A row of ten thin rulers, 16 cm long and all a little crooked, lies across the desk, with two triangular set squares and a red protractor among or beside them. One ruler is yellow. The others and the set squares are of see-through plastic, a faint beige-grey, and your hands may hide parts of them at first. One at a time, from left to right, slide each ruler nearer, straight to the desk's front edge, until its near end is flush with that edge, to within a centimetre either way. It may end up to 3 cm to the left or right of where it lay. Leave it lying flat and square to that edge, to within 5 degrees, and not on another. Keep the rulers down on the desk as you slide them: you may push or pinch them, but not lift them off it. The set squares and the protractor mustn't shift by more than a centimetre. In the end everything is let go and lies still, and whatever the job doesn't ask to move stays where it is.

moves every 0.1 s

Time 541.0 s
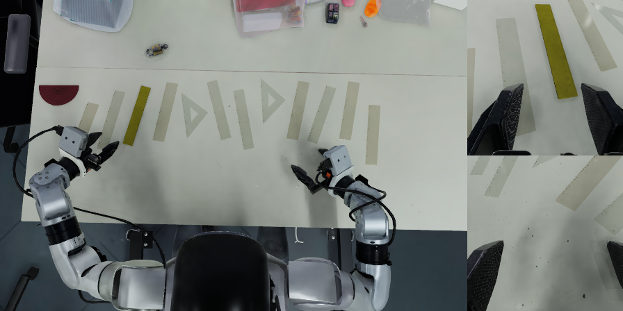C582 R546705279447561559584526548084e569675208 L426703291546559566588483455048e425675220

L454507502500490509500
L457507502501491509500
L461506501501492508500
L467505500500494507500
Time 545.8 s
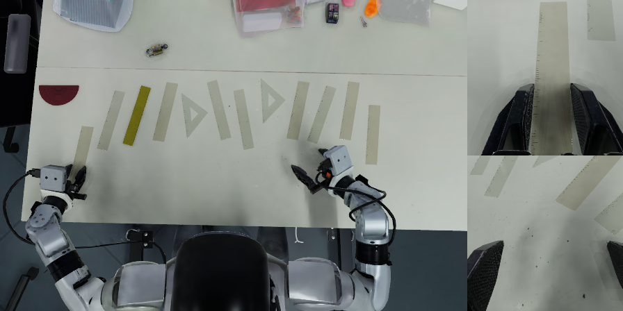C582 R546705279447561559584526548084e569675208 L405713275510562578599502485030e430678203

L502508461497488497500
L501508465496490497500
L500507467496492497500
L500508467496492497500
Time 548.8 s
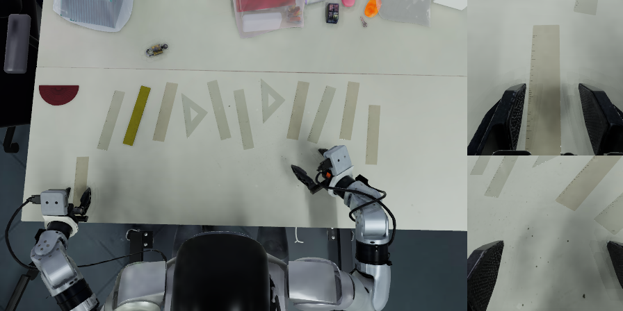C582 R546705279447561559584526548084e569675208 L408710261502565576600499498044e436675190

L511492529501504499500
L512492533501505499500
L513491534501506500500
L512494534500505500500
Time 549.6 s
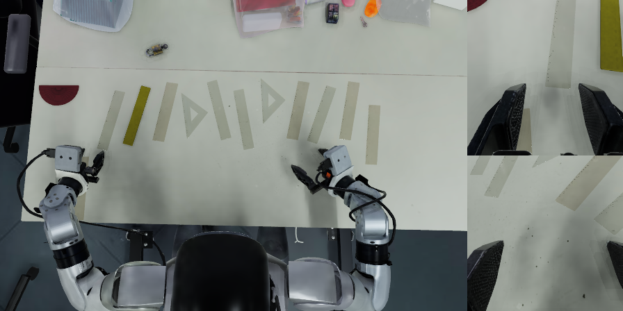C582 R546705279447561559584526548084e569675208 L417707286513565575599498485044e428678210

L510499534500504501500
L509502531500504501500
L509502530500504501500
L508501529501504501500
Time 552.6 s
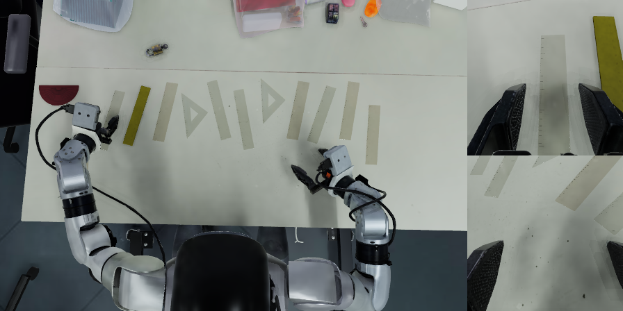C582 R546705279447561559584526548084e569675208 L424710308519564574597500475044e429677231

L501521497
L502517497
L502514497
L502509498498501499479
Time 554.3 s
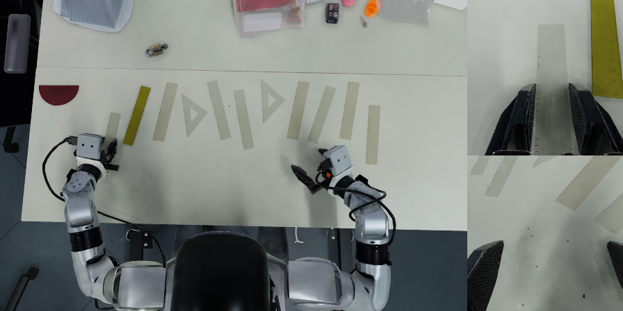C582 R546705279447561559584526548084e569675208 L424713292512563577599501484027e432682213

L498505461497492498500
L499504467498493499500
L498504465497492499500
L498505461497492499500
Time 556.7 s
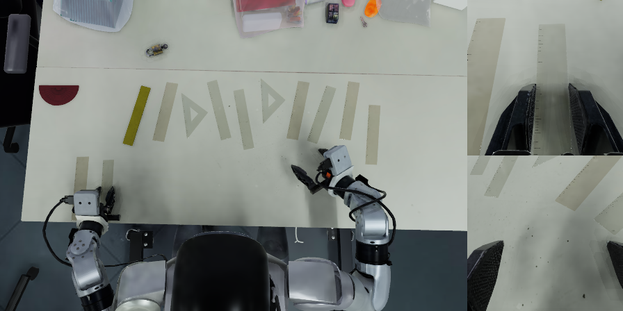C582 R546705279447561559584526548084e569675208 L423714262501563578600500499027e443677185

L499503496
L499503496
L500503497
L500503497
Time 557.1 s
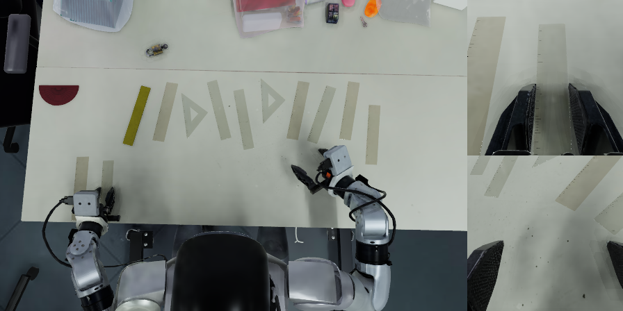C582 R546705279447561559584526548084e569675208 L423714261501563578600499499027e444677185

L500503497499499500515
L500502497499499500515
L499496501499499500510
L499489505
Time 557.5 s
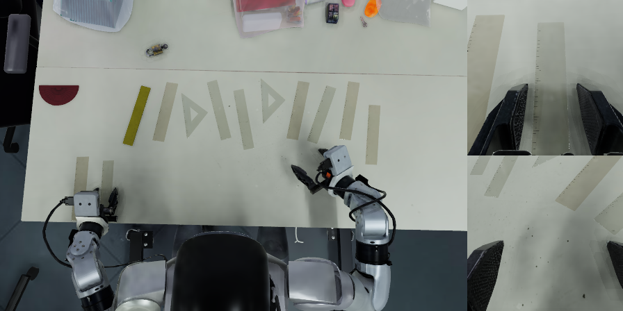C582 R546705279447561559584526548084e569675208 L423714261501564576600499500041e443677186

L502486513499501500500
L506484522501503500500
L511481535504506501500
L514482541504506501500
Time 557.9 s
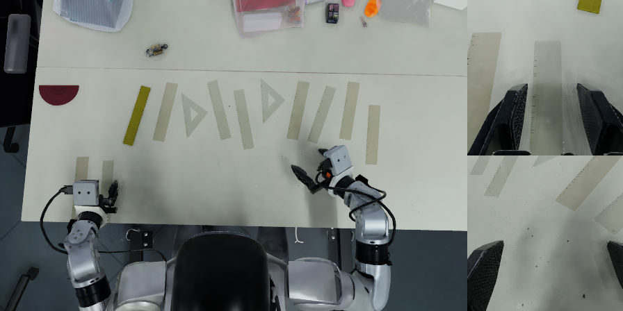C582 R546705279447561559584526548084e569675208 L424711267503567575600498498041e439679191

L514485538503506501500
L516488538503507500500
L516489539503507500500
L517490542503507500500
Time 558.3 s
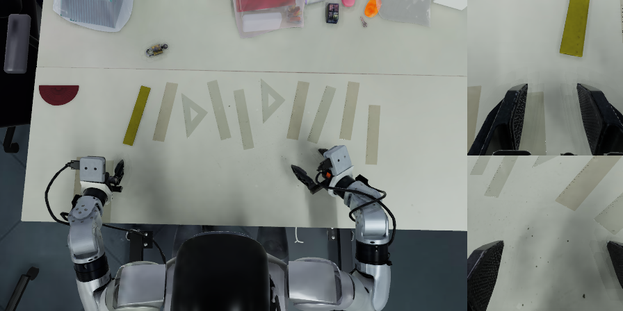C582 R546705279447561559584526548084e569675208 L429708280507566575600498492041e434682203

L512492530502506501500
L512495529502506501500
L513494536503506501500
L515492545504507501500
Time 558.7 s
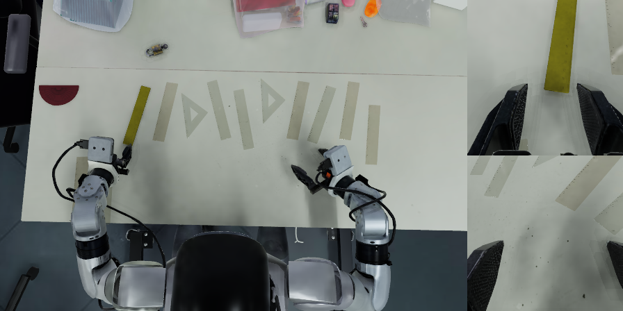C582 R546705279447561559584526548084e569675208 L434708290513566574599497485041e433683214

L509494531503505501500
L508495530503505502500
L510493535505506502500
L511491540506506502500
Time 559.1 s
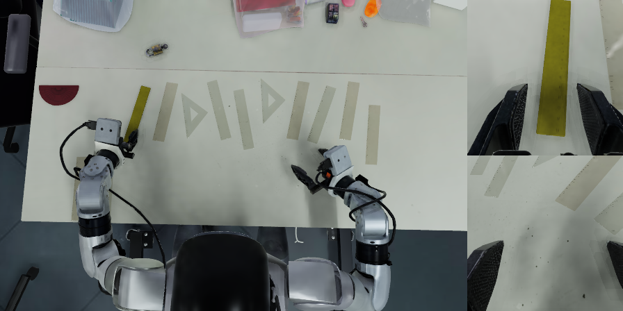C582 R546705279447561559584526548084e569675208 L437709300517567573598497481041e433683224

L509492534505505502500
L505491523505503502500
L504489521505503502500
L505487522506504502500
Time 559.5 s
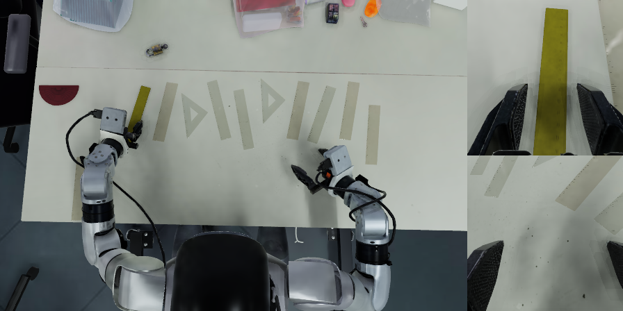C582 R546705279447561559584526548084e569675208 L439711305518568571598496478041e433682229

L506487524506504502500
L504487521506503502500
L503486520506503502500
L504485519507503501500
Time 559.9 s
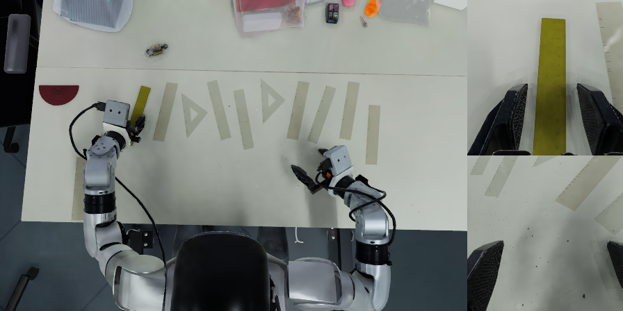C582 R546705279447561559584526548084e569675208 L440712309520568571597496476041e434681233

L504485519507503501500
L504484520507503502500
L505484518507503502500
L503484515507502502500
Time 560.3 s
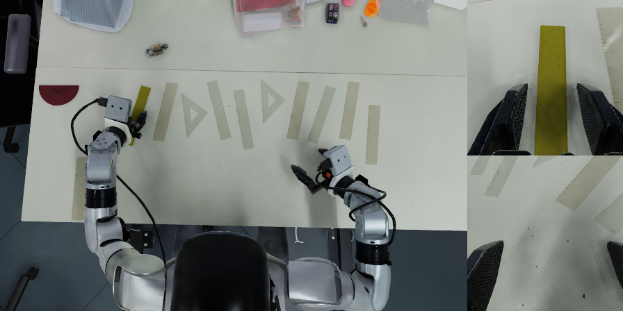C582 R546705279447561559584526548084e569675208 L441712311520568570597497475041e434680235

L503484513507502501500
L503483513507502501500
L503483513507502501500
L504482513507502501500
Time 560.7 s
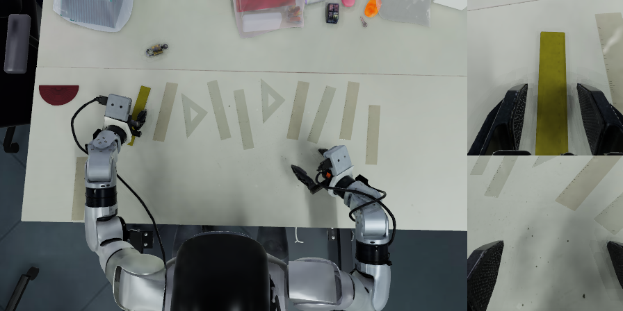C582 R546705279447561559584526548084e569675208 L441711313521566572597498474041e434680236

L502487509505501501500
L501492505503501500500
L500494503
L500496502
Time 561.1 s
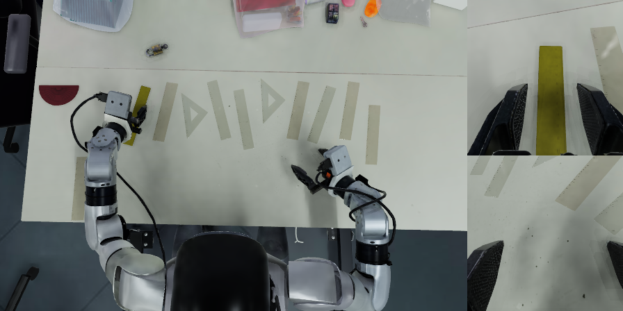C582 R546705279447561559584526548084e569675208 L442709314521564574596499473041e435680236

L499498501
hold
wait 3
L501507505
L503514511
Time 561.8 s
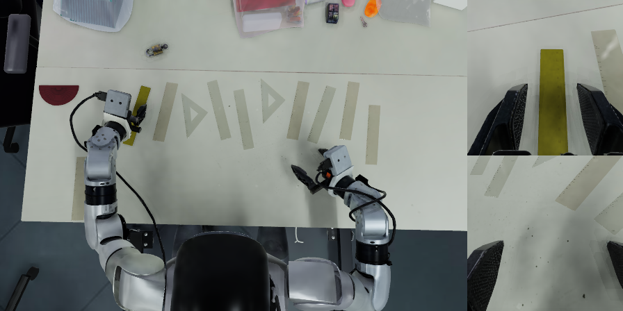C582 R546705279447561559584526548084e569675208 L441709316521563574596499473041e435680237

L503519509
L503521503
L502515499
L502511499
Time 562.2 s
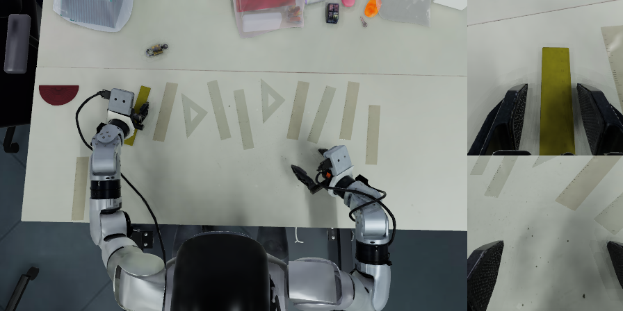C582 R546705279447561559584526548084e569675208 L442713318521563575596499474041e436680239

L502508498499501500480
L503506498499501500480
L504506497498501500488
L503506497
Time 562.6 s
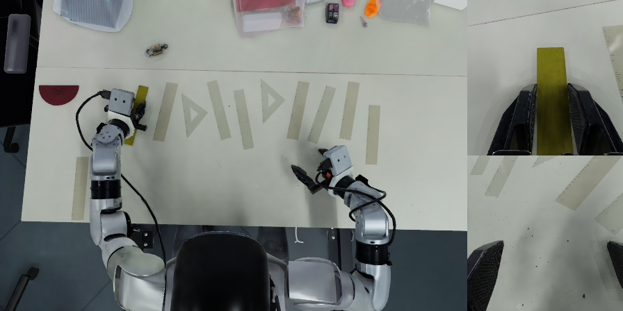C582 R546705279447561559584526548084e569675208 L442713318521562575596500473025e437680238

L503506497
L503506497
L502506492498499500506
L501505486498498500500
L500505475498496499500
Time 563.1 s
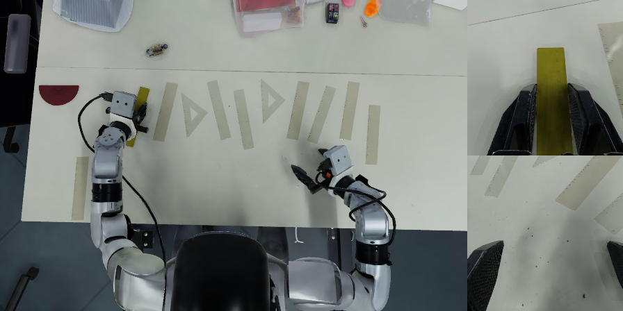C582 R546705279447561559584526548084e569675208 L442713316520562576596501473025e437682236

L497505466497493498500
L497505459497492498500
L496504456498491499500
L497504464497493499500
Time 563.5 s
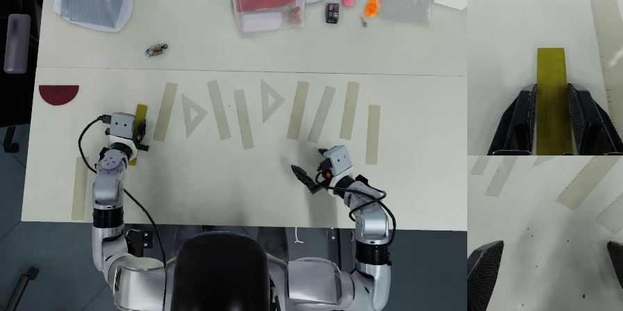C582 R546705279447561559584526548084e569675208 L442713304515561578598500481025e437686224

L497505463496493499500
L496505460497492499500
L497504465498493499500
L496504464498493500500
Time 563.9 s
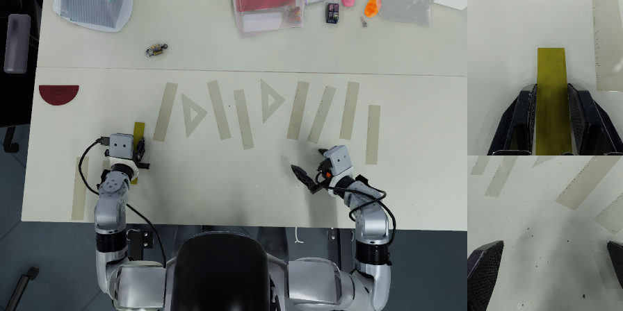C582 R546705279447561559584526548084e569675208 L441713292509561579599500489025e439687212

L496504460497493500500
L496503465498494500500
L497503468498495499500
L497504470498496499500
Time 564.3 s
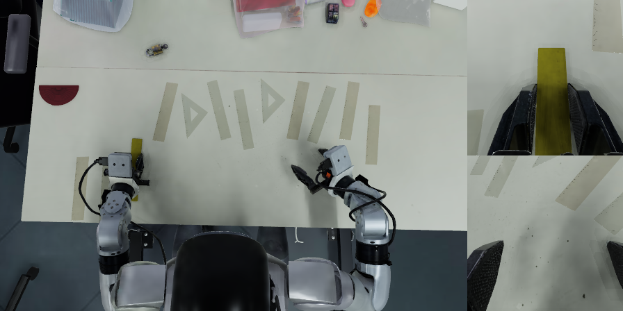C582 R546705279447561559584526548084e569675208 L440714281504561579600500495025e442687202

L498504471498497500500
L499503476
L499504482
L498504484
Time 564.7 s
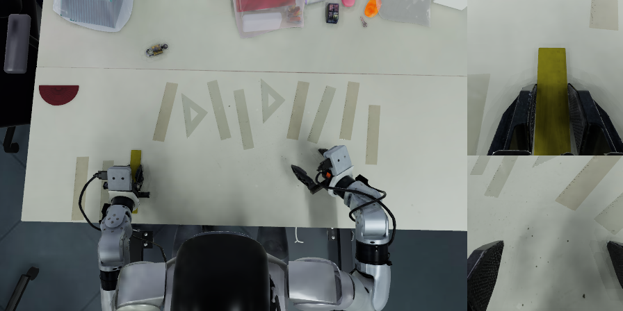C582 R546705279447561559584526548084e569675208 L440714275503561579600500497025e444684195

L498504485
L498505485498498500500
L498505486
L498504486
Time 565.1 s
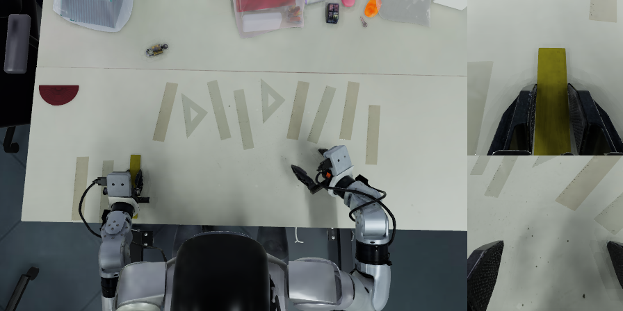C582 R546705279447561559584526548084e569675208 L440714272502561579600499498025e445683191

L498505485497499500500
L498504487
L498505490497500500500e497493493
L498505492e496494495
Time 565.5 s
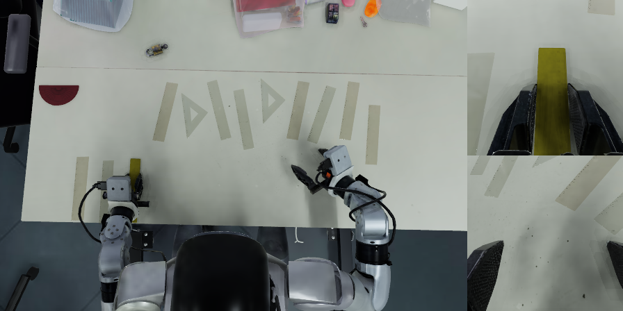C582 R546705279447561559584526548084e569675208 L440714270502561579600500497025e446681189

L499505493
L500505494
L500505494
L500504495
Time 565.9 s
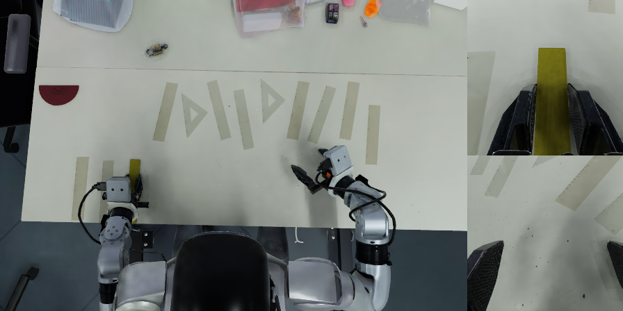C582 R546705279447561559584526548084e569675208 L440714269502561579600500498025e445680188

L500504496
L500504496
L500504496
L500503497498499500515
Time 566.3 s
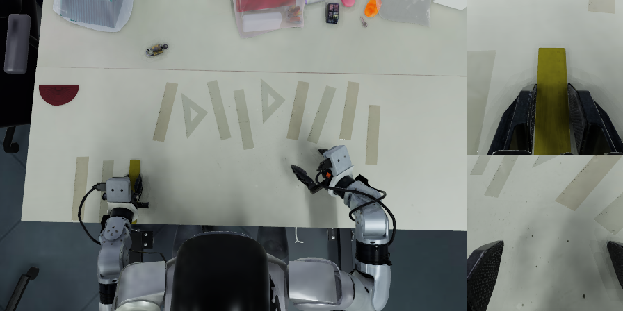C582 R546705279447561559584526548084e569675208 L440714269502561579600499498027e445680188

L500502497498499500515
L498496500498499500510
L497489504
L500486511499500500509
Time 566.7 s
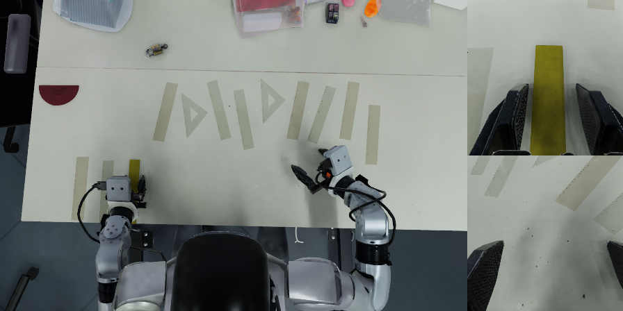C582 R546705279447561559584526548084e569675208 L440714269502565576600498498041e444681191

L505484519502501500508
L511482531504503500505
L513483536504504501500e488513540
L511486531503504501500e489509536
